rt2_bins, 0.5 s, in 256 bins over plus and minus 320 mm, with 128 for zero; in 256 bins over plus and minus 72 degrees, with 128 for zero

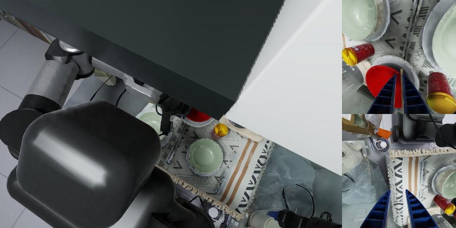R 155 -510 177, -5 25 -97, 2 97 25, 29. L 331 -47 128, 8 -33 -94, -26 90 -34, 12. Camera 89 -132 963, 26 15 -96, 50 -87 0

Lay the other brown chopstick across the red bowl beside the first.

0 128 128 128 128 128 128 180 128 128 134 128 128 128 225
